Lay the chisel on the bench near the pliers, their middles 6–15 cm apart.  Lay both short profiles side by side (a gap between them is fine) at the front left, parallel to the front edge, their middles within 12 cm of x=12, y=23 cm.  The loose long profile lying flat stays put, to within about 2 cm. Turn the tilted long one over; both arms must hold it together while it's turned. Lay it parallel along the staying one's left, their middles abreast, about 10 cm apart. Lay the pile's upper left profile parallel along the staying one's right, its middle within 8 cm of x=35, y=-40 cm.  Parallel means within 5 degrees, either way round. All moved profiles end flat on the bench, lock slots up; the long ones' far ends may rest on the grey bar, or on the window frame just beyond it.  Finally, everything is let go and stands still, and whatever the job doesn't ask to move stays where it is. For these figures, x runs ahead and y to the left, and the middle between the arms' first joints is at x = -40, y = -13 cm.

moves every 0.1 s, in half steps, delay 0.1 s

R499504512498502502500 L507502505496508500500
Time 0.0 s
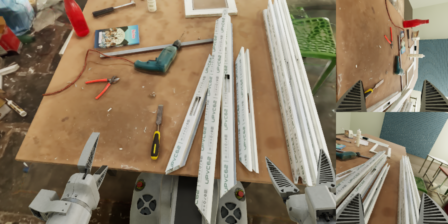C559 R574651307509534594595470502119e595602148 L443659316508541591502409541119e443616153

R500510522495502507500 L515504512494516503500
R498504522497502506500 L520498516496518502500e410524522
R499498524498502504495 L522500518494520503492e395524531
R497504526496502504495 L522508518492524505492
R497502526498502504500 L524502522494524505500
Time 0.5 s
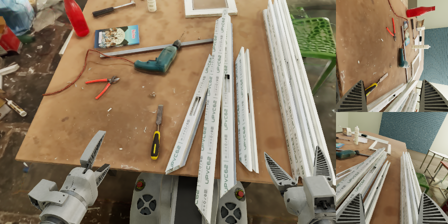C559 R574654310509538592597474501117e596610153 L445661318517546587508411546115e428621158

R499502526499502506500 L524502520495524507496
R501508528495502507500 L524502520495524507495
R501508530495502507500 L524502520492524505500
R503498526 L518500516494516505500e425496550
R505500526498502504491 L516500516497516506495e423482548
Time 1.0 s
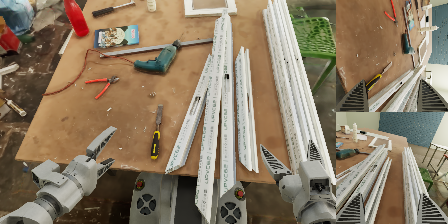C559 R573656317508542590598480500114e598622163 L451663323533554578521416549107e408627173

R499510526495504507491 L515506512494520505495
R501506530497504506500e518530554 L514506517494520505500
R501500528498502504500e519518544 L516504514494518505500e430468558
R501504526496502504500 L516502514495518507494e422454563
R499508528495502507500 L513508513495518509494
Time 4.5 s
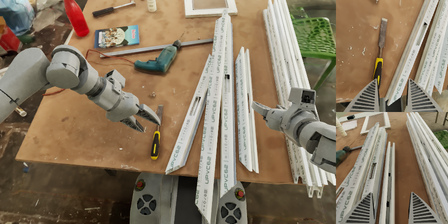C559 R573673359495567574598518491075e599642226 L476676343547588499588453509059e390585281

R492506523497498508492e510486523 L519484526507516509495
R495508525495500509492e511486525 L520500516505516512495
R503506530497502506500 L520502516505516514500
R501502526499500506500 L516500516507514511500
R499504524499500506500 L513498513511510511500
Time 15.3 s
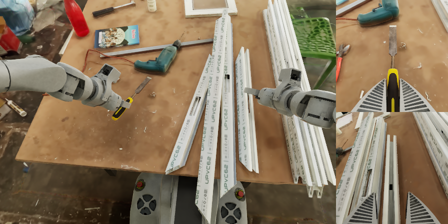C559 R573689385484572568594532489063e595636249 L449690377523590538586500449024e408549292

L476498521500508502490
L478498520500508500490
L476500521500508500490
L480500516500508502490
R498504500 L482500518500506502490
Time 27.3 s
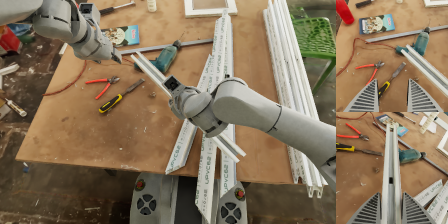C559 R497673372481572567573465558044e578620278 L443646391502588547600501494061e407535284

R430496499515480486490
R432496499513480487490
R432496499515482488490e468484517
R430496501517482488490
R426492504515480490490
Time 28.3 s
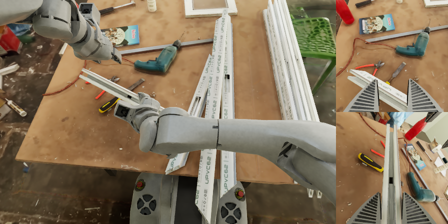C559 R462676369470561573542439568044e561615284 L443646391502588547600501494061e407535284

R440498506517484492490
R424500500517482494490
R450494503512488497490
R450494503512488497490
R438498505517484494490
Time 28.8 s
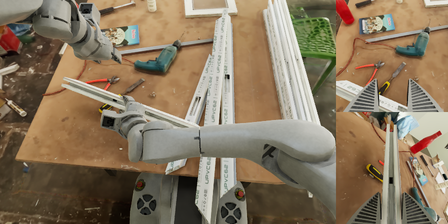C559 R449678369463555575530431566044e555614284 L443646391502588547600501494061e407535284

R423500498517482494490
R450492501512488499490
R448492501514488499490e475510491
R438498503518484496490e466514487
R423510492516480496490
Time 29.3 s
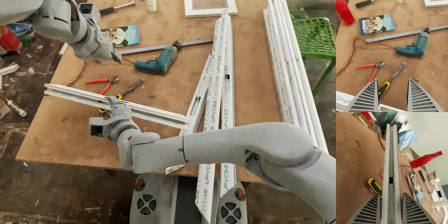C559 R435678369455548576518422560044e548615283 L443646391502588547600501494061e407535284

R449502495510488499490
R451504497512490499490
R439516498516484498490
R425522492516482498490
R449538493512488499490e461546458
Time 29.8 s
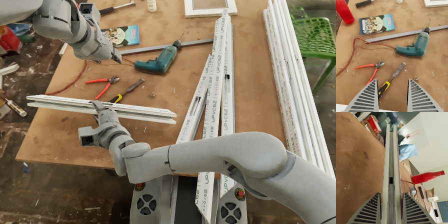C559 R420683368446541574508415553044e540618280 L443646391502588547600501494061e407535284

R473560493506494501490e468556449
R493574493
R493558493
R491546495
R494522497502500500515
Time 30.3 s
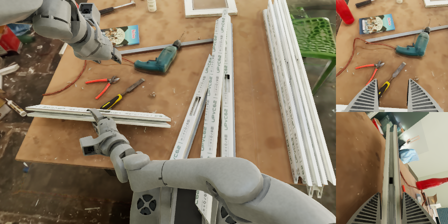C559 R416696367443538573506414550044e533627270 L443646391502588547600501494061e407535284

R496500498502500500515
R496492500502500500514e501510492
R500492504e501510492
R504498483
R501486472
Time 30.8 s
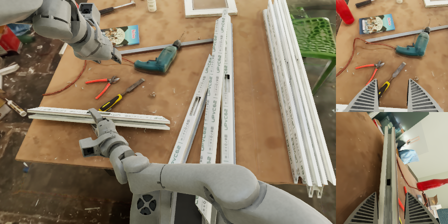C559 R414697367443538573506413550057e531629267 L443646391502588547600501494061e407535284

R499476470
R501472472
R511454475500502500509
R522432480500502500509e549494523
R531420487504502500513e551494523
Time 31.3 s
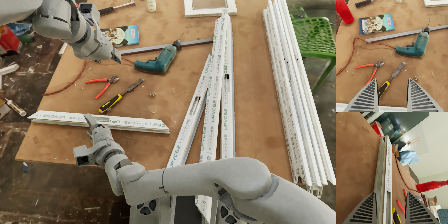C559 R414689357443538572506414550063e537628271 L443646391502588547600501494061e407535284

R534430482502502500510
R521454494502500500505
R511482507
R507496509
R505500506
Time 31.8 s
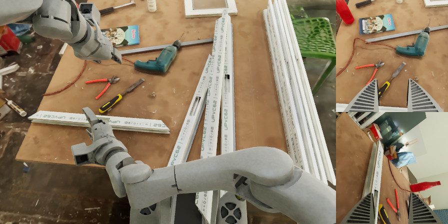C559 R418678354442538573506413550074e545626276 L443646391502588547600501494061e407535284

R504500504
R502500504
R502500504
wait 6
R516494502492508501500
R533490505484516502500
R549490503476522503500
R557490504472524503500
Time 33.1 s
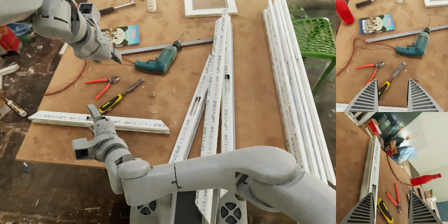C559 R423676356448543574511417555074e544626276 L443646391502588547600501494061e407535284

R561490506472524505500
R561492504472524505500
R561492504470524505500
R559490502470524505500
R561492502471524507500
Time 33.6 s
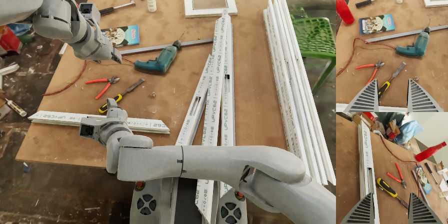C559 R439672359463559571529435570074e543625276 L443646391502588547600501494061e407535284

R556492500471524509500e505462530
R562482514475524509500
R567468527477526508500
R569476521475524509500e522454534
R569474523475524511500
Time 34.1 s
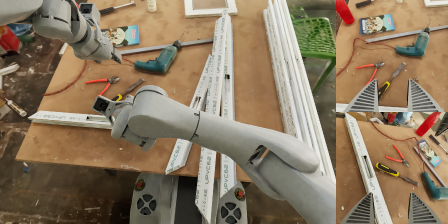C559 R454670358471575560549458576074e544619281 L443646391502588547600501494061e407535284

R569472527475526513500
R570482519475526513500
R575484524479526514500
R577490524483526514500e562482514
R552498515489518509500e556478514
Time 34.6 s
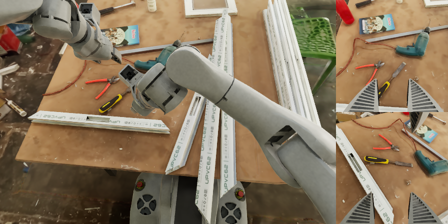C559 R470665362473583548569482570074e551613285 L443646391502588547600501494061e407535284

R557490528495520509500
R563492526494524515500
R555498522495522513500
R556508518497522510500e570494495
R563506524501526512500e579492490
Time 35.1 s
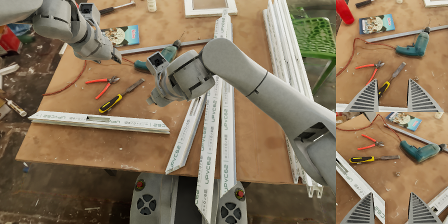C559 R484665367473584547582494557074e565612285 L443646391502588547600501494061e407535284

R561494530503524510500
R559504524505524510500
R563512526507528509500
R556516520505524506500e556494482
R557508528509524505500
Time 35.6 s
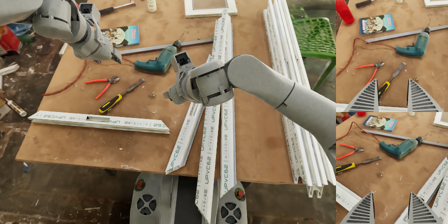C559 R497666372477580555592500539074e580612281 L443646391502588547600501494061e407535284

R562506534513528507500
R553508527510522503500
R555502530512522503500e542466494
R562502538516528502500
R552488537516524502500
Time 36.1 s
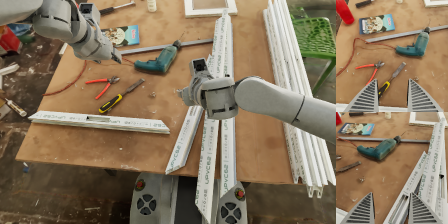C559 R512672378488575565598501517074e591608278 L443646391502588547600501494061e407535284

R550490535514522501500
R558498538516528500500
R546490535514522503500
R539478542516520502500
R548506533512522499500e486460522
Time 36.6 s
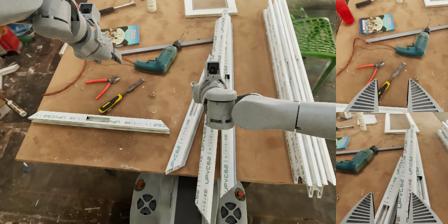C559 R526674385502567574600501496074e595598279 L443646391502588547600501494061e407535284

R542500536512520501500
R519488528510512501500
R514508517504506500500e487482511
R510512517
R510510519
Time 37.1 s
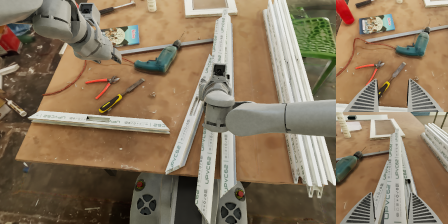C559 R534677390512563577599501485074e592593282 L443646391502588547600501494061e407535284

R511514513502502500500
R509518507e487486509
R505516506e485480512
R499494514504502502500
R503498510
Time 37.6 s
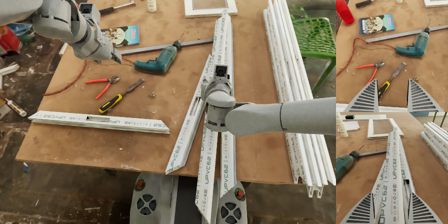C559 R536681394512561578599501484074e590591284 L443646391502588547600501494061e407535284

R505508506
R504512504e487482509
R504512502e485476512
R497488510
R499492506
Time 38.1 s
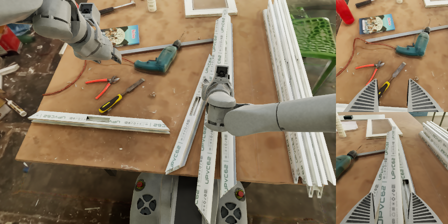C559 R537682395513561578599501483074e589589285 L443646391502588547600501494061e407535284

hold
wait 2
R502516502
R500532504
R500544500
R498546498
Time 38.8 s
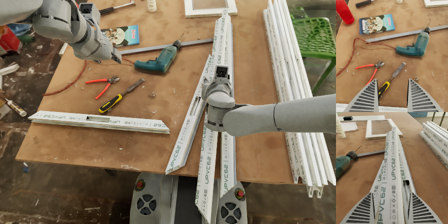C559 R538685396513561578598501482074e587591286 L443646391502588547600501494061e407535284

R498544500e479518506
R498544500e477516507
R494524503500502500460
R496512498500502500460
R500506496498500500460
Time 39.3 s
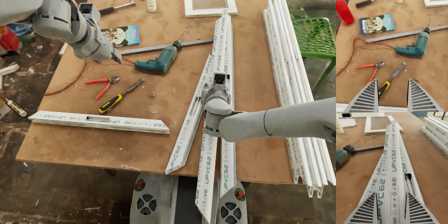C559 R537693397513561578598501482059e584595286 L443646391502588547600501494061e407535284

R499506494498500500460
R499506494498500500460
R499486494
R499468494
R500448502
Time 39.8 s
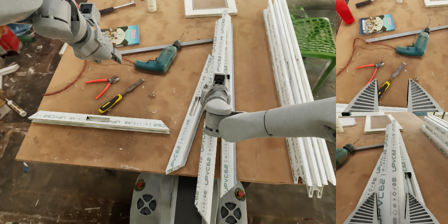C559 R537693395513562577598501482059e584593287 L443646391502588547600501494061e407535284

R501434512
R499432512
R501434510e505448506
R499454510e500462504
R497472512
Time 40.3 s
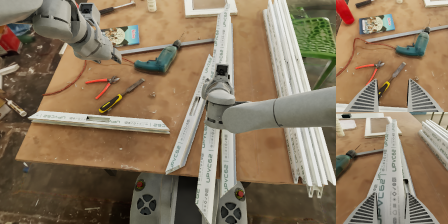C559 R538683395514563577598501482059e586585287 L443646391502588547600501494061e407535284

R495486509
R497488508
R497488508
R497488508
R497490506
R496492504
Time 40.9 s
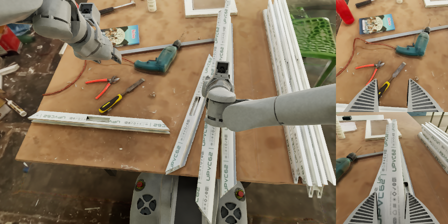C559 R538680396514562577598501482059e586583287 L443646391502588547600501494061e407535284

R498494502
R498496502
hold
hold
R510492501
R520484500
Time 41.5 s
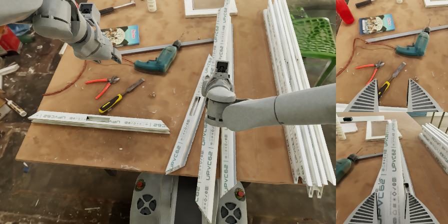C559 R538679396514561578598501482059e587582287 L443646391502588547600501494061e407535284

R526482499498498500490
R528484497e515464494
R530484497e512462495 L510504499
R526480499 L520508496502502500500
R524480499498498500490 L528512495
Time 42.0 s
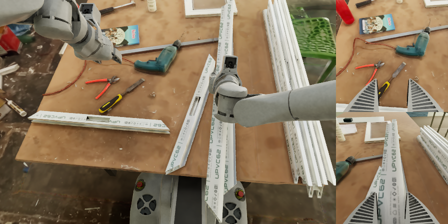C559 R543674396512562578599501484059e591576286 L444647391502588547600501494061e408535285

R532486495 L524512497500504500500
R532486495 L524512497
R530488495 L526512497500504500500
R521494494e506474495 L518508498
R519494494498500500490e504472496 L520508496
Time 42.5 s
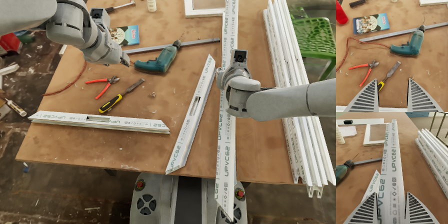C559 R548670396511562577599501485059e595571283 L450650390504588547600501491061e409536286

R516486498 L526510497502502500500
R520484500498500500490 L530514495500504500500
R526492495 L528514495
R525492493496500500490 L530512497500504500500e501512508
R525492493 L530514497e499514508
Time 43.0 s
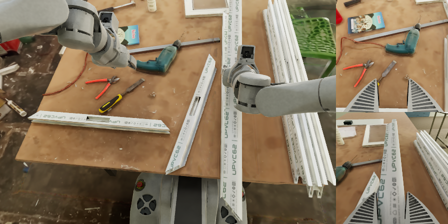C559 R552666396510563577599501486059e597566281 L456652390505588547599501489061e411537288

R525490493 L523522492500504500500
R523492493498500500490 L525518493
R517498494 L518508498
R518496496 L518508498500502500500
R520492496498498498490 L524510495500504500500
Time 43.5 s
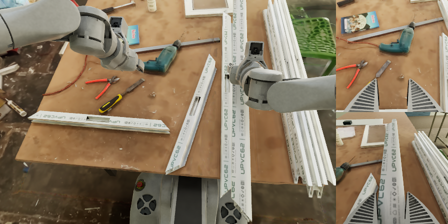C559 R556663396510563577599501486059e600564279 L461655389506588548599501487061e412539289

R524490495 L530512495
R522488498 L530514495500504500500
R522488496498500500490 L530514495
R522488496 L530514495500504500500
R524488495498500500490 L530514495
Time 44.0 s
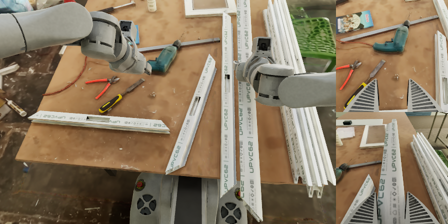C559 R561660395509564577599501487059e603561276 L468658388507588548599501484061e415540292

R522490496496498500490 L530514495502504500500
R516496496 L520508496
R512500499 L520508498500504500500
R508504497 L524510499
R506504495 L528514497500504500500
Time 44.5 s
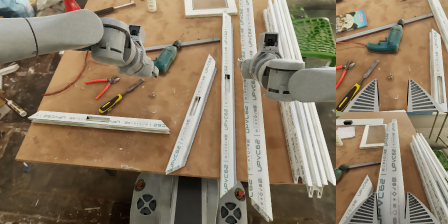C559 R563657395508565576599501489059e605559273 L473660387509587548598500481061e417541293

R506506495 L528514497
R506506495 L528512497502504500500
R504506496 L528512497e505514510
R504504498 L530514495500504500500
R502504498 L525518493
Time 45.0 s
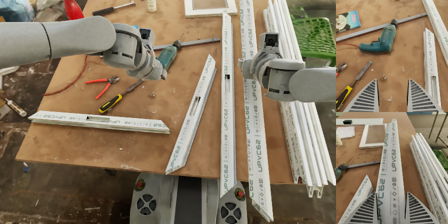C559 R564658395508565576599501489059e605559273 L481663386510587548598500478061e420544295

L516510498
L518508498500502500500
L524510497500504500500
L528512497
L528512497502504500500
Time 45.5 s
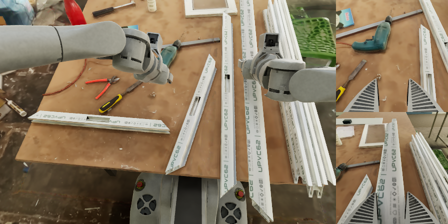C559 R564658395508565576599501489059e605559273 L485666385511587547597501476061e423545297

L528514497
L530514495500504500500
L530514497
L530512497500504500500
L518508496
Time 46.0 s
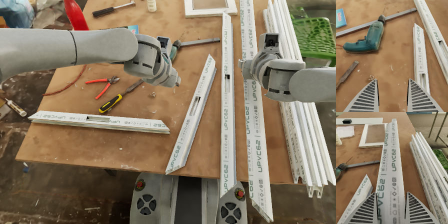C559 R564658395508565576599501489059e605559273 L492670385512587547596501473061e427547299

L518508498
L524510499502502498500
L528514497
L530514495500504500500
L530514495
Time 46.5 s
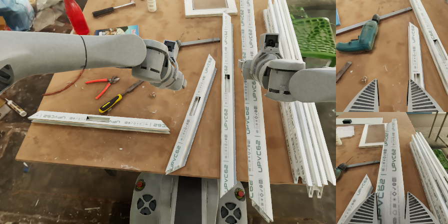C559 R564658395508565575599501489059e605559273 L498672384514587548596500472061e430549301

L528514495500504500500
L528516497502504500500
L528514499
L528516497500504500500
L526518497
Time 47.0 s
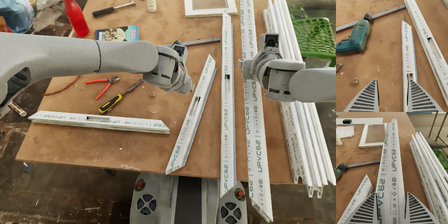C559 R564658395508565576599501489059e605559273 L504676383515587548595500469061e435552302

L524520495
L524522495e511522507
L524520497502502500500e511522507
L518524496
L518518498
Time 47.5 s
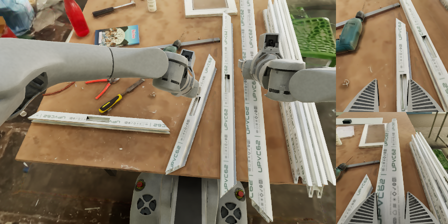C559 R564658395508565576599501488059e605559273 L510680382516586548595500467061e438556304

L516514498500502500500
L514514499
L512514499
L512514499
L510512501
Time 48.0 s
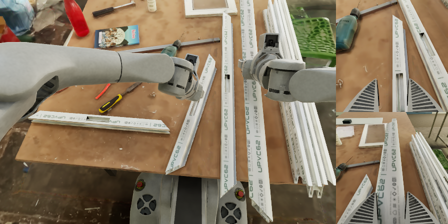C559 R564658395508565576599501488059e605559273 L513684382516587547594501467061e442559304

L510510501
L510510501
L508508501
L508508501
L508506501
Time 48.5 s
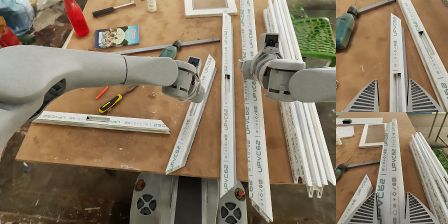C559 R564658395508565576599501488059e605559273 L515687382516587547594501467061e444561305

L508506499
L508506499
L508508501
L508508501
L508508501
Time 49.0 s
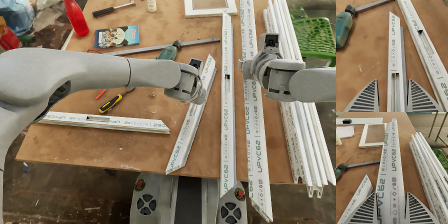C559 R564658395508565576599501488059e605559273 L516689382516587547594501467061e445562305

L508506501
L508506501
L506504501
L504502502
hold
